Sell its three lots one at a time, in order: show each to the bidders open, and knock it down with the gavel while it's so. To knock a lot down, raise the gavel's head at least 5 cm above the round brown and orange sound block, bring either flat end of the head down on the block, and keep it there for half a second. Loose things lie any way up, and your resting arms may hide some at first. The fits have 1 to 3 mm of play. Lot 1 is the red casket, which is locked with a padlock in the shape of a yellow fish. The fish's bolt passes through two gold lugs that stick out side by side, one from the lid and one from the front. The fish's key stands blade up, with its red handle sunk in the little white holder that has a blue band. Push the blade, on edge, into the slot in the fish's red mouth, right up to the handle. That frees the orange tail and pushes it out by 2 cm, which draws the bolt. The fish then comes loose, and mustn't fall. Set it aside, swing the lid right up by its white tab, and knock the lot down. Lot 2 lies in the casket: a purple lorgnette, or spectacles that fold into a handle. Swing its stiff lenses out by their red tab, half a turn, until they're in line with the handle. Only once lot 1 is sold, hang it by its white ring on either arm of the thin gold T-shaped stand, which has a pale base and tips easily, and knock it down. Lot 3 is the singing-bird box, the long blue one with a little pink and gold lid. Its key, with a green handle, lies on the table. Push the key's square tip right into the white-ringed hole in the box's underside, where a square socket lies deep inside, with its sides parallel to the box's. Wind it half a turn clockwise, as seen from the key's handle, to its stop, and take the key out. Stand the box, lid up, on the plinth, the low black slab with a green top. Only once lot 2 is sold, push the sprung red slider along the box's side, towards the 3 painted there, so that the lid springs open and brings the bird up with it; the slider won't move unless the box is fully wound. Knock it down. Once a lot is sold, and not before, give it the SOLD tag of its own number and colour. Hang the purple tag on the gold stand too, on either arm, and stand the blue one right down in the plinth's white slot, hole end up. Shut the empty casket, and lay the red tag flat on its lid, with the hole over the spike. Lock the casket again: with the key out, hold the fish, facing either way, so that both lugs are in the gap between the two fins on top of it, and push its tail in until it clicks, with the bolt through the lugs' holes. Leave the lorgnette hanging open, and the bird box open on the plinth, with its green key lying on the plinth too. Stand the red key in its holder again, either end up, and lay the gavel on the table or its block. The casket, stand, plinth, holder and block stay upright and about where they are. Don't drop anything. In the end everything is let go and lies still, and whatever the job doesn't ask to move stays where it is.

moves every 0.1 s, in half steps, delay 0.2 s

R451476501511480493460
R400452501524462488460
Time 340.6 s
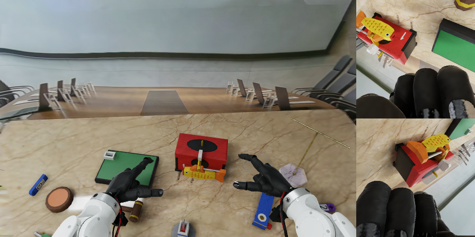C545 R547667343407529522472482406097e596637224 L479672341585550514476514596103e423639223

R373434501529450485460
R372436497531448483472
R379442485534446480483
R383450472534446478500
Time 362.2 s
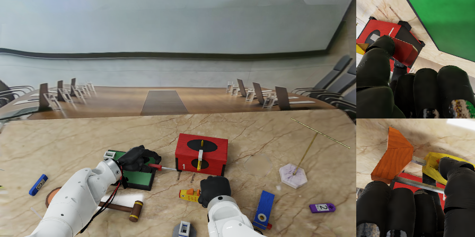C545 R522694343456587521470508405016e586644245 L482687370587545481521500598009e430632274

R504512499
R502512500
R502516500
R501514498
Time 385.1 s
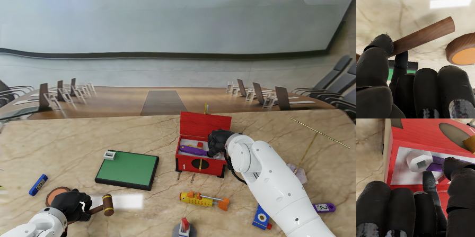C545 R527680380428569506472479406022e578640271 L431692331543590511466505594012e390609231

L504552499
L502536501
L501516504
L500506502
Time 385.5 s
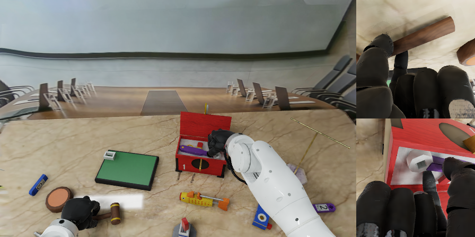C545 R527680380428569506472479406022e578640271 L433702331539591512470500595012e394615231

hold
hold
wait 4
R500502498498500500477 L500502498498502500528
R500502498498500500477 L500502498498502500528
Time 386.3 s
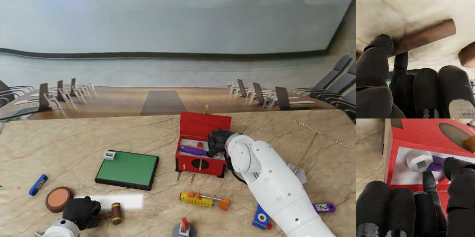C545 R527680380428569506472479406022e578640271 L433702331539591513470499595012e394616231

R506504501500500498492 L498502499498500500518
R506504501500500498492 L496500501
R506504501500502498492
R506504501
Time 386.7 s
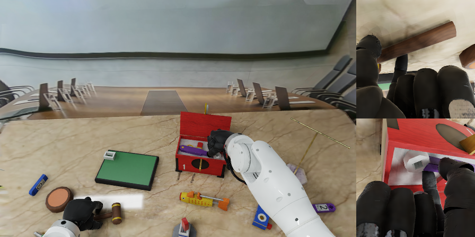C545 R526679380428569505473479406012e578640271 L433703331539591512470500596033e393613231

R506504501
R506504501
R506504501
R506504501 L485450499499502496500
R506504501 L472400496496504491500
R506504501 L496382519488516474500
R506504501 L531394538480526457500
R506478501 L540396556480526451500
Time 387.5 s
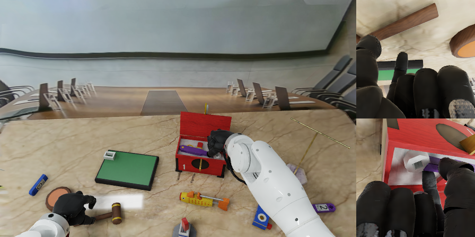C545 R526679380428569505473479406012e578640271 L432689331550587504475510596033e389607233

R506452499 L537400563480524449500
R491414488507494494492 L542402564479524447500
R476388477516488488492 L546402565481524447500
R445402466525474474492 L547402567481522447500
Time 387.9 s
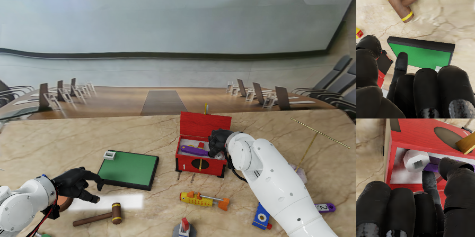C545 R526674377430571503473478406012e580639271 L441670339577560477502533594033e390607242

R423430459531464464492 L550406564479522445500
R411442453532460460493 L552406564477524446500
R413444455532460460493 L553406561477526446500
R411442455534460459493 L535442543488514468500
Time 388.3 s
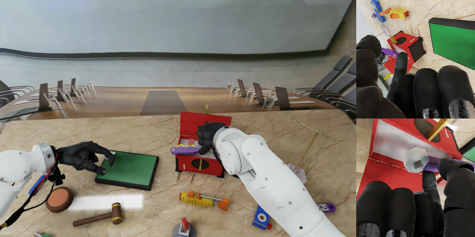C545 R514660368448585504491499400012e583638273 L451651350587521455533543584033e399616258

R413442455534460459493 L514482523500502492500
R411442453532460460493
R409442453532460462493
R409442452532458462493
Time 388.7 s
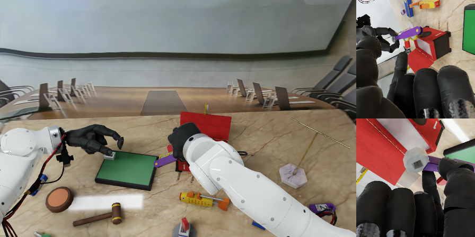C545 R496651357478597514525519405012e580634281 L455643355586507449544541580033e406617270

R411444451532460460493
R413442453532460460493
R413444453532460460493
R447460473520476479493
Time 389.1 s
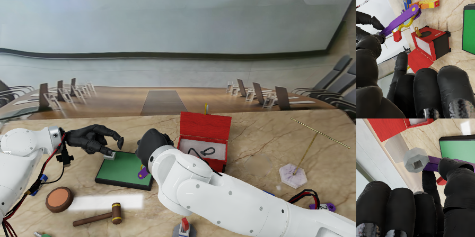C545 R481644348499596528553524419012e574630287 L455644355586507450543541580033e406617270

R478478493507492496493
R499488504
R499490504
R499488504
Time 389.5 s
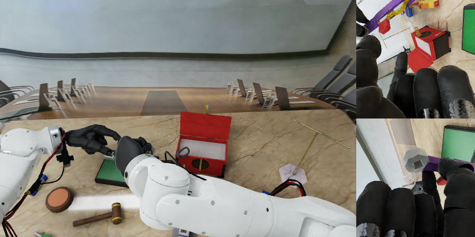C545 R474640345505594535564524427012e569627292 L455644355586508450543541580033e406617270

R499488504
R499492504
R499494502
R500496502
hold
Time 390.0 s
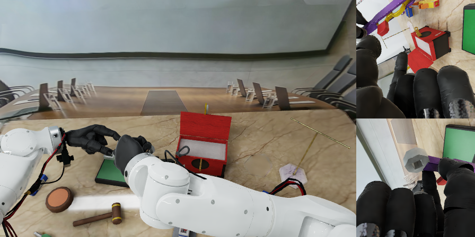C545 R474639345504593536564525427012e569627292 L455644355586508450543541580033e406617270

hold
hold
L520500489500496502492
L535498482501494504492
L529500477501498504500
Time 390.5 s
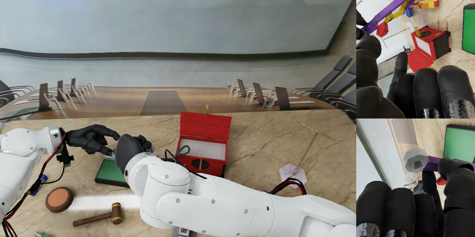C545 R474638345504593536564525427012e569627292 L456644356587508451542541581032e405618269

L522500480
L521502485500498502500
L520502487
L512500491
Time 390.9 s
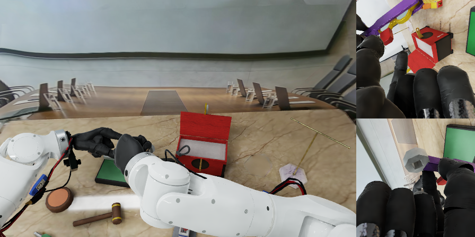C545 R474638345504593536564525427012e569627292 L462644352588510453539541582028e403619264

L510500491
L510500491
L510500491
L511500493
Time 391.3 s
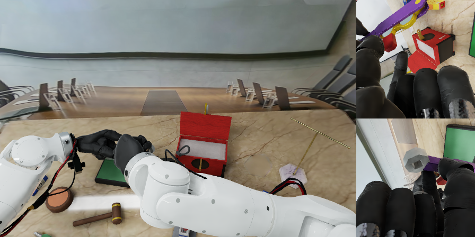C545 R474638345504593536564525427012e569627292 L465644350588510453539541582028e403619262

L513502493
L509502494
L503500495
hold
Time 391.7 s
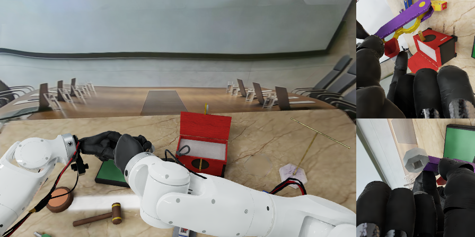C545 R474638345504593536564525427012e569627292 L467644349588510453540541582028e403620261

hold
hold
L500500500500500500473
L500500500500500500473
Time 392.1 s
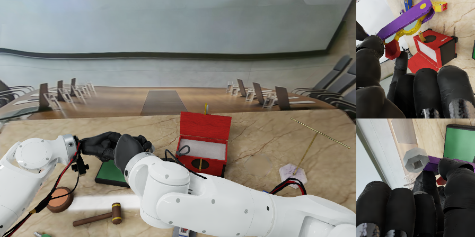C545 R474638345504593536564525427012e569627292 L467644349588510453539541582028e402620261

hold
hold
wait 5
R508500500500502510493 L496496507492494494499
R519498502501504520493 L493494514485486487499
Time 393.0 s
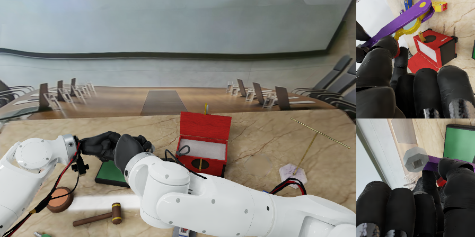C545 R474638345503593536563527427011e571628291 L467644349588509453539542582005e402620261

R525504500499506523493 L491496514482482486499
R525506500499506523493 L491498514482482486499
R522504499500504525493 L491498512482482486499
R524504498498504525493 L491496512484482485499
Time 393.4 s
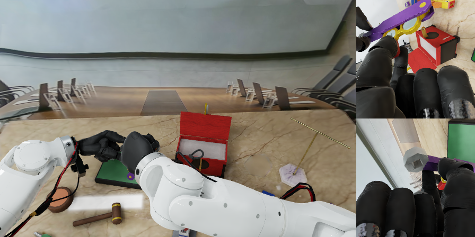C545 R479638346489592538555537425011e577630287 L465642352593494464534548581005e402621259

R522506499498506525493 L490496511486480485499
R522506499498506525493 L488496511486480485499
R522508497500504525493 L490496509486480485499
R522508497500504525493 L492496508486478485499
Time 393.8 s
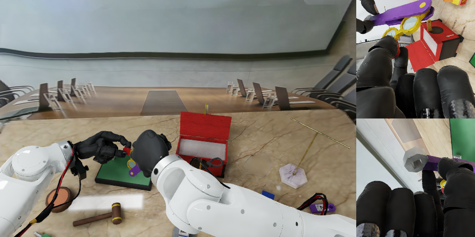C545 R483637347474588539545547424011e584632281 L464641355596480478529553580005e402622255

R522510497497506523493 L491496506487478487499
R522510497497506523493 L491494504489478486499
R520510497498504525493 L493494504491478486499
R522512497498504525493 L492494502491476486499
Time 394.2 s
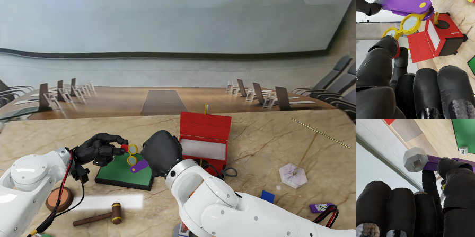C545 R487637348462583540535553423011e589634275 L462640356595470494523557579005e402624250

R522510497497506523493 L494494501491476486499
R520510497497506523493 L496494499492476485499
R520512497498506525493 L496492499494476485499
R520514499498506525493 L498494499494476485499
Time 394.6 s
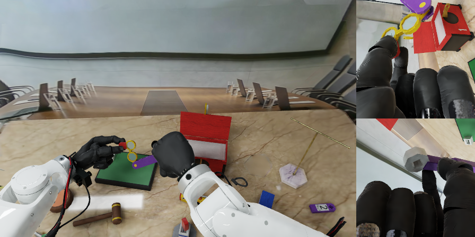C545 R491638348447574542520559422011e593635268 L461638357590460514514560579005e403626242

R520514499497506523494 L499492496495476487499
R520514499499506523494 L501492496495476487499
R520514499499506523494 L503490493496476484499e528524461
R520516499497506523494 L503492493498474484499e534528461
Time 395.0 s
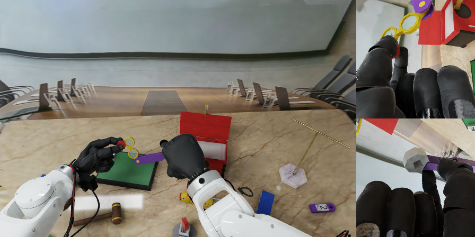C545 R494638348437565544508561422011e595637262 L460637357584453529507561579005e405629235

R518516500497506523494 L504490493498474484499
R518516500498506525494 L506490492500474484499
R516514498498506525494 L506488490502476483499
R516516498497506523494 L508490490503476485499
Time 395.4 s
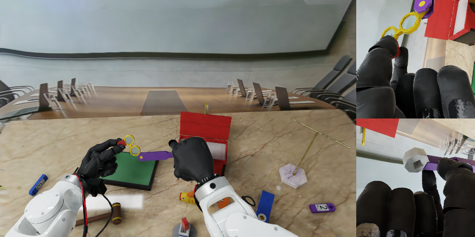C545 R498639349429553546495562422011e595639256 L461635356571445544499562579005e411633229

R516516500497506523494 L510490491503476485499
R516516500497506523494 L512490491505474485499
R514516499497506523494 L514490489507474484499
R514516499498506525494 L514490489506476482499
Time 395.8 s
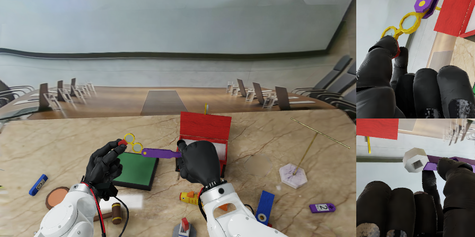C545 R501640349422539549481560422010e593641250 L462633354557438554491560579005e420638224

R514516499498506525494 L516492490506478482499
R514516499497506523494 L518492490508478482499
R512516499497506523494 L521492491508476484499
R512516499498506525494 L522496491508476484499
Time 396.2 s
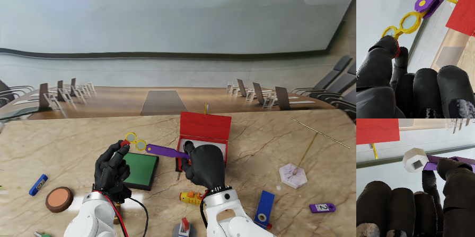C545 R504641349418525552468555423010e589643245 L464631352540429559484557580005e431642221

R510514500498506525494 L524498490510478481499
R510514500497506523494 L525500492510480481499
R510514500497506523494 L527500494510480483499
R510512500500504525494 L529498493512480483499
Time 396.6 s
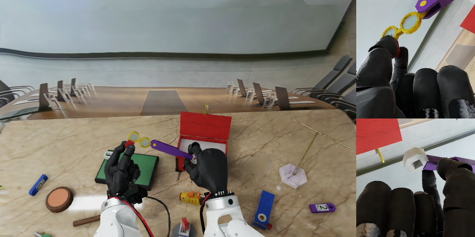C545 R506642350417511555456549425010e584645241 L468630350522422558476554581005e443645220

R506510499499502515494 L520502497506490488499
R500508498 L515504501
R495502497 L508504500
R497502497 L508502500
